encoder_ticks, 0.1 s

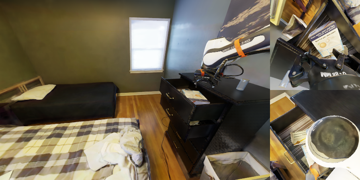R joints -12 -9 13 -127 -10 123 55, 518 -23 22, 6 -17 -98, 76 65 -7, 88. Camera -54 572 333, 88 -10 -46, -11 -99 0
1914,1943,2196,602,1930,3442,2671,88

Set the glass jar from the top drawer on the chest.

1910,2052,2215,726,1866,3399,2823,88
